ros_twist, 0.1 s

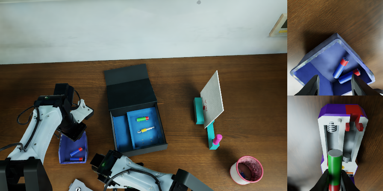R 180 0 58, -2 -37 -93, 100 -2 -1, 13. L 359 249 98, -2 0 -100, -55 -83 1, 34. Camera 60 -7 941, 47 0 -88, -3 -100 -1

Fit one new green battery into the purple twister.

right_twist: {linear: {x: -0.010, y: 0.014, z: -0.023}, angular: {x: 0.01, y: -0.02, z: -0.06}}
right_gripper: {position: 0.000}
left_twist: {linear: {x: 0.000, y: 0.000, z: 0.000}, angular: {x: 0.00, y: 0.00, z: 0.00}}
left_gripper: {position: 0.034}
